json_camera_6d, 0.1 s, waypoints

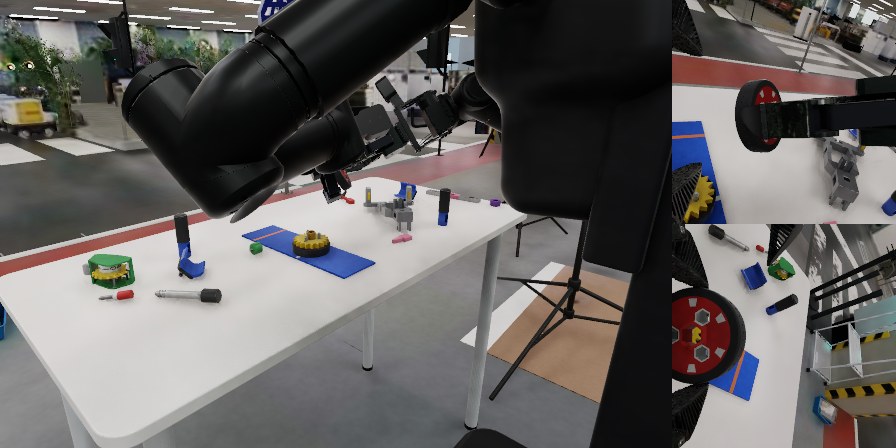R -5 -111 998, -86 47 18, 17 -6 98, 85. L -38 -108 945, -5 13 99, 41 91 -10, 94. Camera 403, 0 -94 -34
{"right": {"position": [-0.005, -0.111, 0.998], "rotation": [-0.478, -0.878, 0.024, 0.167, -0.064, 0.984], "gripper": 0.085}, "left": {"position": [-0.038, -0.108, 0.945], "rotation": [0.910, -0.402, 0.103, 0.411, 0.906, -0.099], "gripper": 0.094}}

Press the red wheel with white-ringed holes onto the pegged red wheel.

{"right": {"position": [-0.031, -0.106, 0.982], "rotation": [-0.424, -0.904, 0.062, 0.167, -0.010, 0.986], "gripper": 0.044}, "left": {"position": [-0.038, -0.107, 0.945], "rotation": [0.910, -0.401, 0.103, 0.410, 0.907, -0.099], "gripper": 0.095}}
